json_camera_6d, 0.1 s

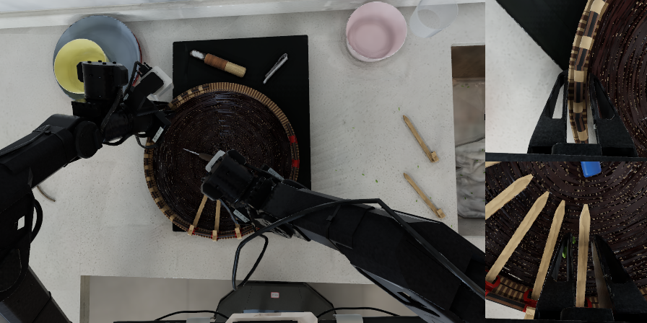R 16 49 654, -11 -12 99, 64 -77 -2, 17. L -156 -109 683, 41 -29 86, 71 69 -11, 14. Camera 706, -10 -5 -99
{"right": {"position": [0.016, 0.049, 0.654], "rotation": [-0.763, -0.626, -0.160, 0.636, -0.771, -0.017], "gripper": 0.017}, "left": {"position": [-0.156, -0.109, 0.683], "rotation": [0.569, -0.659, -0.492, 0.711, 0.695, -0.107], "gripper": 0.014}}

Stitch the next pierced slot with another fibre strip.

{"right": {"position": [0.018, 0.050, 0.653], "rotation": [-0.766, -0.625, -0.150, 0.634, -0.773, -0.022], "gripper": 0.018}, "left": {"position": [-0.152, -0.106, 0.684], "rotation": [0.576, -0.655, -0.488, 0.704, 0.701, -0.110], "gripper": 0.000}}
